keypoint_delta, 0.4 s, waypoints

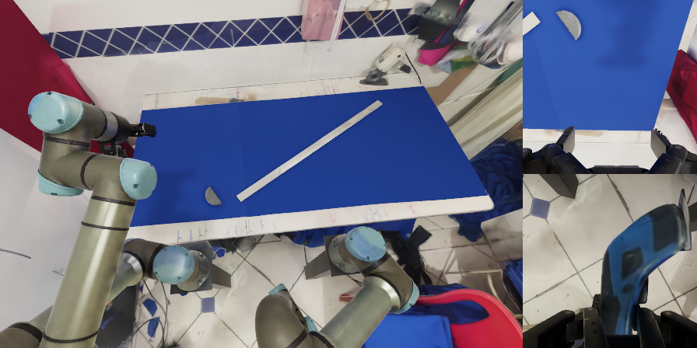R 44 1310 -182, -2 100 -2, 94 2 34, 34. L -397 585 453, -4 87 50, -100 1 -9, 87. Camera 1021, -2 88 47, 100 2 0

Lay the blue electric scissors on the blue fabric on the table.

R407401547535501516471499491 L500500500496500500504500500
